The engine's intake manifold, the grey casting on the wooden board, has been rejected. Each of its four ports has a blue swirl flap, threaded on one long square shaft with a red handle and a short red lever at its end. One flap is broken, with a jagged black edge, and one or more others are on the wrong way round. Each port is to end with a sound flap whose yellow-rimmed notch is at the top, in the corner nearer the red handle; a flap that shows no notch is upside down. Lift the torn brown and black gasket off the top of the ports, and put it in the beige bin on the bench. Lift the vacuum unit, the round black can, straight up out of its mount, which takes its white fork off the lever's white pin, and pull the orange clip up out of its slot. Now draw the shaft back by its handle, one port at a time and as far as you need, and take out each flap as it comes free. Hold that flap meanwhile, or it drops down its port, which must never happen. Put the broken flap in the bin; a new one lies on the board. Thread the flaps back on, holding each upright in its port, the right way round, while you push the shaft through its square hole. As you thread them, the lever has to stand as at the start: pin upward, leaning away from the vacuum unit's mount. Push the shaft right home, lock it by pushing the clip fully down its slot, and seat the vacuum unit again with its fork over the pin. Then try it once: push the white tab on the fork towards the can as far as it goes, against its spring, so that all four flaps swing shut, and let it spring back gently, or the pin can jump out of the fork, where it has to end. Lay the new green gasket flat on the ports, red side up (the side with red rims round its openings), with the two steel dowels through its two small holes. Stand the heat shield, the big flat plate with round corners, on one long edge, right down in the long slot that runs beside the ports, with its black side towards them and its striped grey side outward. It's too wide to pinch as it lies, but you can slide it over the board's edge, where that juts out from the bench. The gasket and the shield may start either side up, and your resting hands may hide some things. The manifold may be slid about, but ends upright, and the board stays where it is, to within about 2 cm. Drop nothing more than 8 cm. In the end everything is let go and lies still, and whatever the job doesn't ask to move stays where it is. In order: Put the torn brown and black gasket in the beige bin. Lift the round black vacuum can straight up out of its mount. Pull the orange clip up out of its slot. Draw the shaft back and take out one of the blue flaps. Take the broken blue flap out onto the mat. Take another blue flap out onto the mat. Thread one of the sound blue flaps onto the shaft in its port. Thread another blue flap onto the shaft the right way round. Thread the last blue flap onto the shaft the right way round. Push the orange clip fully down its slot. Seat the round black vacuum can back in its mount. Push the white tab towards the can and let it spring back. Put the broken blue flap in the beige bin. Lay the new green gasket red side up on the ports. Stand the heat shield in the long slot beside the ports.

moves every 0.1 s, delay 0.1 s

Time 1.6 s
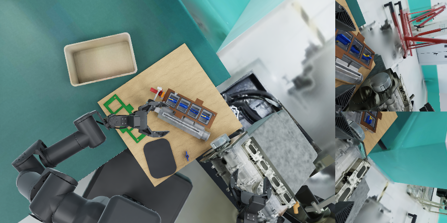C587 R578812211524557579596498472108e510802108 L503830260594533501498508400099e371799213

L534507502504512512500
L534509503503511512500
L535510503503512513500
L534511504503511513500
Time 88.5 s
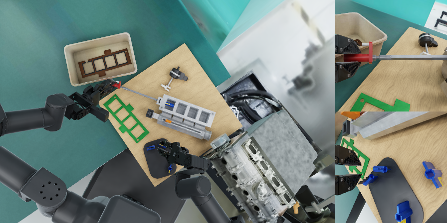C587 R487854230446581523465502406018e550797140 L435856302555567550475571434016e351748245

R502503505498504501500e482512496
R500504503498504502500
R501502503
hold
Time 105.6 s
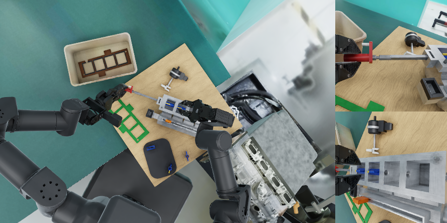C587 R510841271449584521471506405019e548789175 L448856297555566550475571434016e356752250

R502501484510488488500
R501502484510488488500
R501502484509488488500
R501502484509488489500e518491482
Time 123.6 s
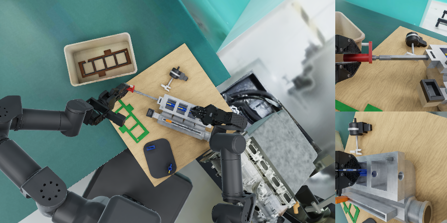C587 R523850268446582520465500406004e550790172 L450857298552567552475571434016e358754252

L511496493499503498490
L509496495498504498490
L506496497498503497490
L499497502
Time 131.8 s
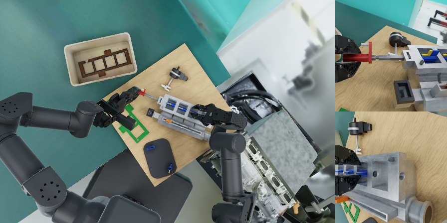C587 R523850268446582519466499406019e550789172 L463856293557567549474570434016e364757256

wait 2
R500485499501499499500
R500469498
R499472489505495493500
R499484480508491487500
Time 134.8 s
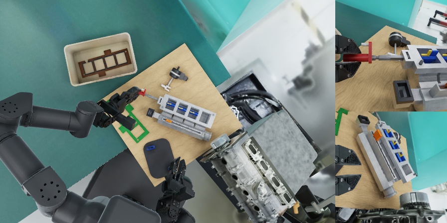C587 R509847216524557578577538448019e556788120 L463856293557567549474570434016e364757256

R487516482508493485500
R487516482508493485500
R487517483508493485500
R487516484508493485500
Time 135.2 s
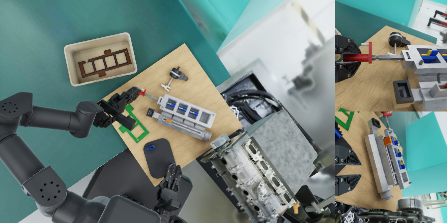C587 R505852209528540588588525461019e549792116 L463856293557567549474570434016e364757256

R489516485507494486500e478511492
R490514488506495488500e479509492
R493512490504497491500
R497507495502499495500
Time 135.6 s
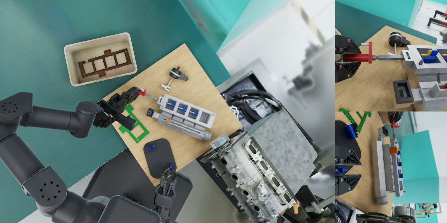C587 R500857204526525593595512471019e541796115 L463856293557567549474570434016e364757256

R497505497502498496500
R496504497503498495500
R496505496503498495500
R496505496502498496500e488503494
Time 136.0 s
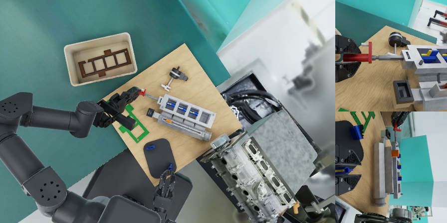C587 R499858203525519595596506474019e538798115 L463856293557567549474570434016e364757256

R497505496502499496500e488502493
R498505495502500496500
R497504497502499496500
R499503499
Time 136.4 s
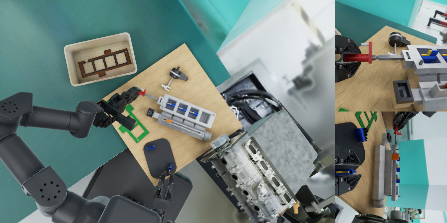C587 R497860201524515596597501476019e534799114 L463856293557567549474570434016e364757256

hold
hold
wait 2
R500506501
R500512501
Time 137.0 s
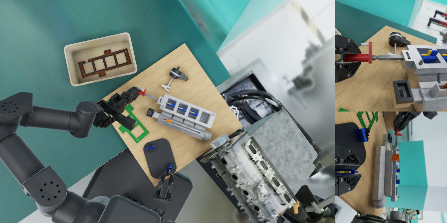C587 R497861201524514596597500476019e533800114 L463856293557567549474570434016e364757256

R500514501
R500512501
R500509501500501500500e487504499
R500505501e490502496
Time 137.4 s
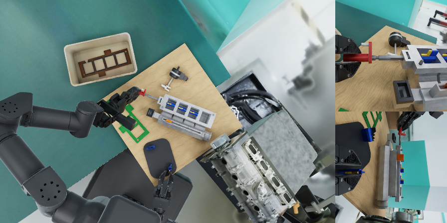C587 R497865201524514596597500476019e529802116 L463856293557567549474570434016e364757256

R500505499
R500506499
R500506500
R500506500
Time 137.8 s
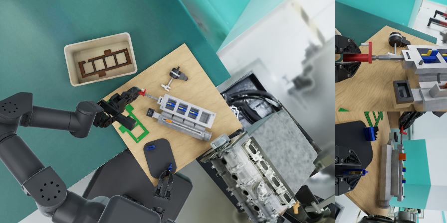C587 R497868201525514596597500475019e526803116 L463856293557567549474570434016e364757256

R500506501
R500504501
hold
hold
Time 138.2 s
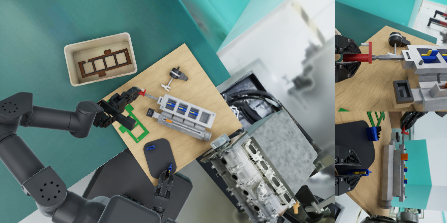C587 R497869201524514596597500475019e525804117 L463856293557567549474570434016e364757256

hold
R500500500500500500495
R500500500500500500495
R500500500500500500494
R500500500500500500494
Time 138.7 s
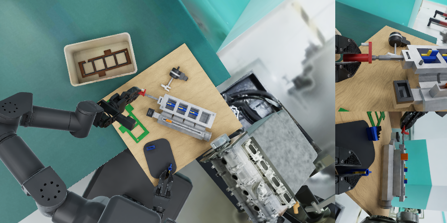C587 R497870201524514596597500475016e525804117 L463856293557567549474570434016e364757256

R500500500500500500494
R500500500500500500495
R500500500500500500495
R500500500500500500495
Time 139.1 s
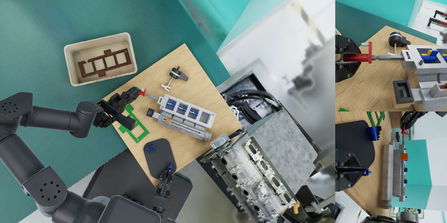C587 R497870201524514596597500475008e525804117 L463856293557567549474570434016e364757256

R500500500500500500495
hold
hold
hold
R500500500500500500507
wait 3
R500484501500500500490
R500469501
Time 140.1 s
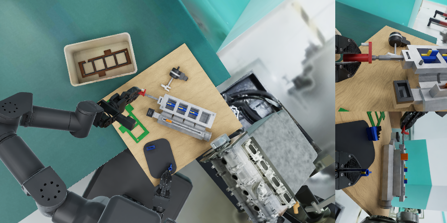C587 R497869202524514596597500475004e527803116 L463856293557567549474570434016e364757256

R505467508495495499497
R509472517490490497497
R514474523489488496497
R514474525488487495497e546464494
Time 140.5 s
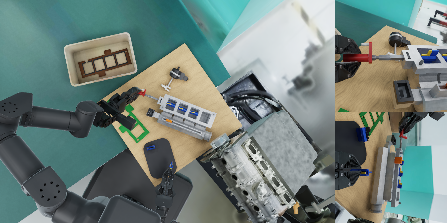C587 R499858206516523596599495485004e542794111 L463856293557567549474570434016e364757256

R515475525488487495497e541463497
R516475525489487495497
R515476526489487494497
R516476527489487493497
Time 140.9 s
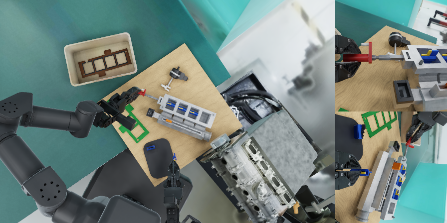C587 R504851215499541591599487507004e558780111 L463856293557567549474570434016e364757256

R515476528490487493497
R516477528490487493497
R516478528490488492497
R518478529491488491497
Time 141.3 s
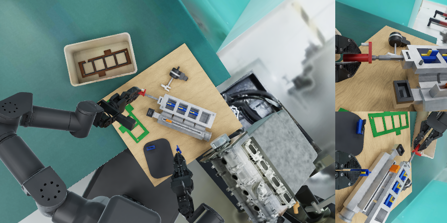C587 R508845224487559580594482528004e568769117 L463856293557567549474570434016e364757256

R517479529491487491497
R518481529491488491497
R517481530491488491497
R516483529491488490497
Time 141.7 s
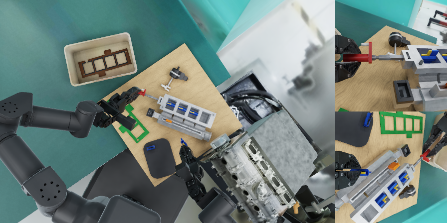C587 R514841232481573565585479549004e573767127 L463856293557567549474570434016e364757256

R517484529491489490497e501508546
R516486528490489490497e500504551
R516488528490490490497
R516490527490490490497
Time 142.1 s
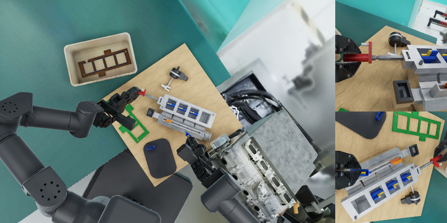C587 R520837241482586548572479566004e574768146 L463856293557567549474570434016e364757256

R516493525489490489497
R517495523488490488497
R516496522488490488497
R518497521488491488497
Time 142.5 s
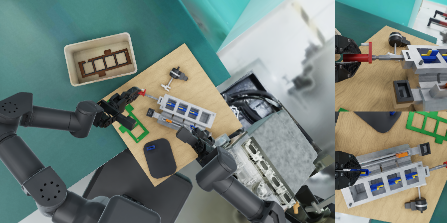C587 R525836249488595529558483579004e573759167 L463856293557567549474570434016e364757256

R518500520488492488497
R518501521488492487497
R517503518487492488497e476464544
R516503516489493489497e475470538
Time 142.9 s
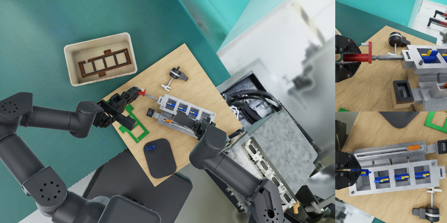C587 R531837256501600509546491588004e567746185 L463856293557567549474570434016e364757256

R514501512493496491497
R509505508495497494497
R506507505497498497497
R505508503497499498497
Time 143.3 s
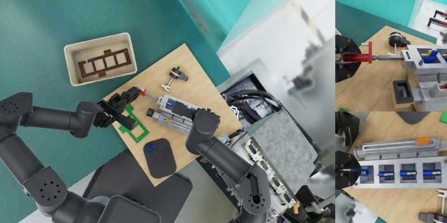C587 R535838260510599499540496592004e560739196 L463856293557567549474570434016e364757256

R504506503498499498497
R502506503498499498497
R502506502498499498497
R503506502
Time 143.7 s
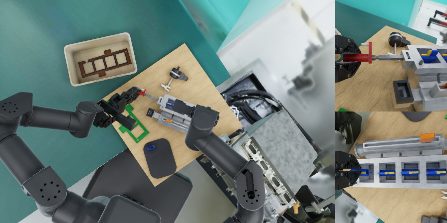C587 R536841261513599496538499592004e557740198 L463856293557567549474570434016e364757256

R502505501499499498497
R501503500
hold
hold
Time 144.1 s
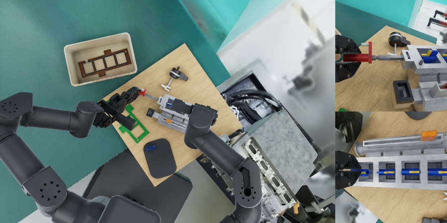C587 R536842262515599495537499593004e555740200 L463856293557567549474570434016e364757256

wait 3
R500503500
R500506500
R499507500
R499507500
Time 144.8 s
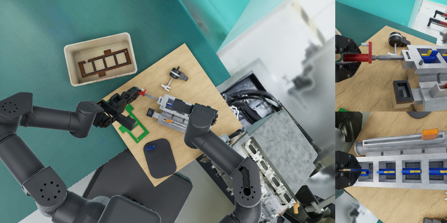C587 R537844262515599495538499593004e555741200 L463856293557567549474570434016e364757256

R499506500
R499506500499500500497
R499506500
R499506500
